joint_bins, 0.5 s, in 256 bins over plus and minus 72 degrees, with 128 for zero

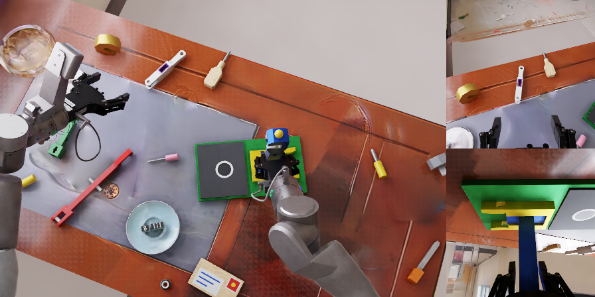R joints 30 30 -57 -103 -111 -47 42, 472 -27 102, 63 30 -72, -43 90 0, 32. L joints 7 19 -20 -117 2 55 -42, 467 328 180, 78 -25 -58, -28 -96 3, 70. Camera 149 -37 1093, 29 11 -95, 35 -94 0

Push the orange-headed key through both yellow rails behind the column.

113 142 143 108 143 137 131 116 128 128 128 128 128 128 128 255
